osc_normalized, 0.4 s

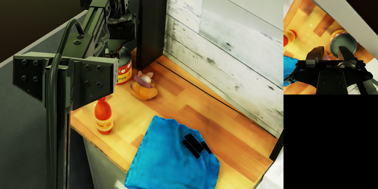R 363 237 89, 0 0 -100, 79 61 0, 30. Camera -17 -142 621, 49 40 -77, 63 -77 0

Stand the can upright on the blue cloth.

[0.002, 0.007, 0.000, 0.000, 0.000, 0.000, -0.15]
